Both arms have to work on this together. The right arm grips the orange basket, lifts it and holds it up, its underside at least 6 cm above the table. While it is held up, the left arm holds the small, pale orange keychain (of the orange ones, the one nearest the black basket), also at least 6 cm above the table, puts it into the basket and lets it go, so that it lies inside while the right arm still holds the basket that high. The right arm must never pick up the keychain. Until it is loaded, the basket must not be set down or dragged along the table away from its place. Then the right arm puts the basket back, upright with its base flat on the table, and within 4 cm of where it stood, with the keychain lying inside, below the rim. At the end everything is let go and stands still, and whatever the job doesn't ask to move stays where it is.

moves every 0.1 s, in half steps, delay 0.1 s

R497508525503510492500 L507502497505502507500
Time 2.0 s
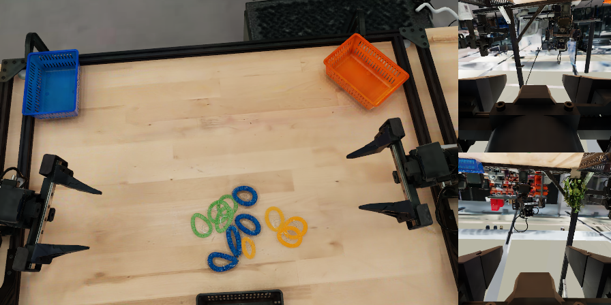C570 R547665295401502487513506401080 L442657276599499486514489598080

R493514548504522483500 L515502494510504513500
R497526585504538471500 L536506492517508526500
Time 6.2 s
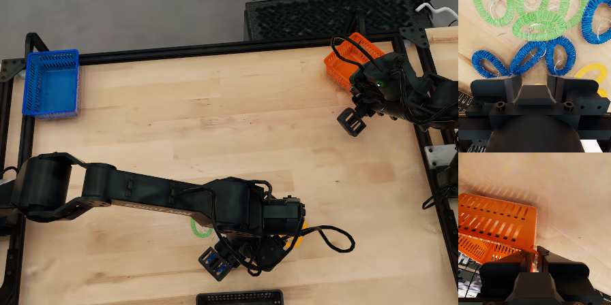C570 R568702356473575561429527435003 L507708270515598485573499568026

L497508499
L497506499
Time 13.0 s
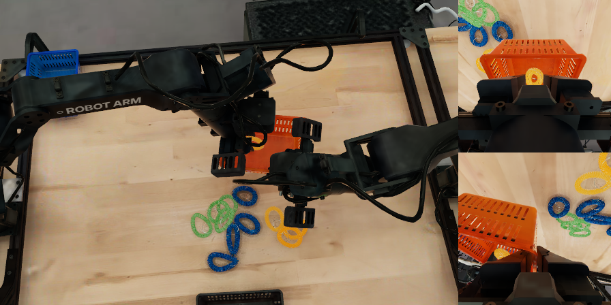C570 R517680305440574529488528405003 L509677315543590495513499599023

L503514501500500500514
L501506502500500500511
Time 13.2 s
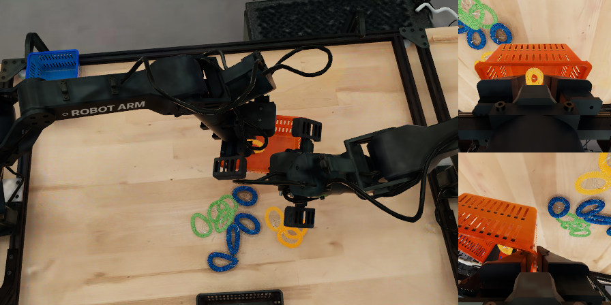C570 R517680305440574529488528405003 L509680315543590495513499599024

L500500500501500502508
hold
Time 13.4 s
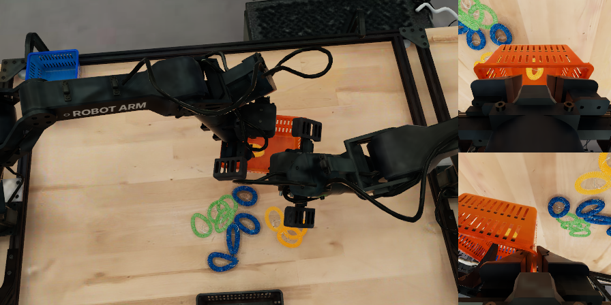C570 R517680305440574529488528405003 L509680315543590495513499599033

L496480500
L490458502
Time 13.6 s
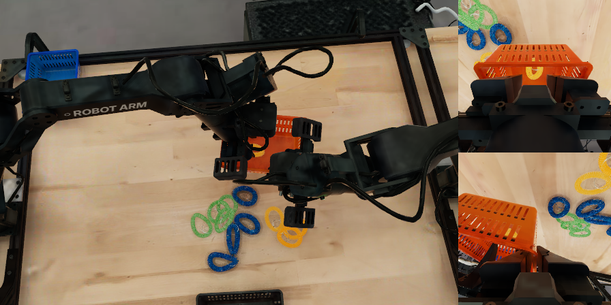C570 R517680305440574529488528405003 L509680315542590495513499599033

L471426496
L454406497
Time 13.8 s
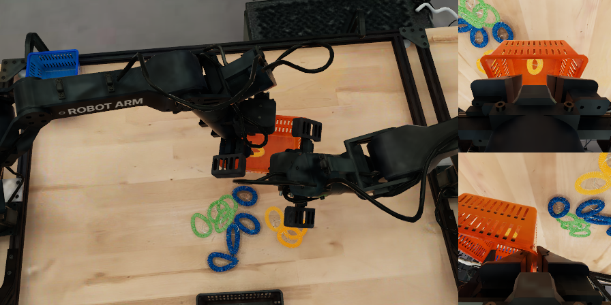C570 R517680305440574529488528405003 L508674315542590495513499599033

R515502516499502498498 L436428491
R527500530500504500498 L425460484
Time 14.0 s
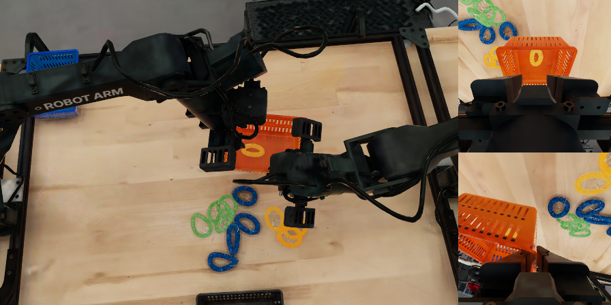C570 R517680305440574530487528405003 L503665314543590495512499599033

R553502559500512500498 L438486486
R571502577500516500498 L460492490
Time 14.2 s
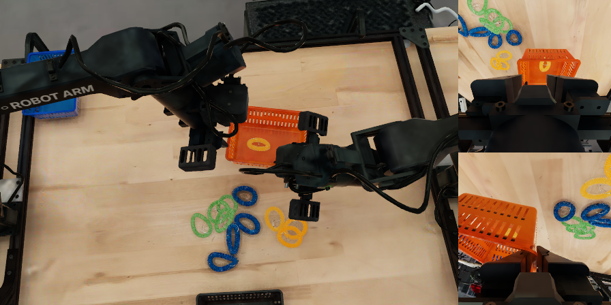C570 R521680309441575531485527405003 L496662313543590495512499599033

R583504592500520500498 L481498497
R589506596501522497498 L493500498
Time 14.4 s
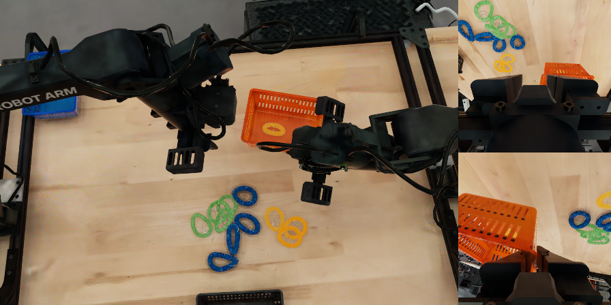C570 R529680317443574534478527406003 L492661312543590495512499599033

R590512598499526498498
R590514598500528500498
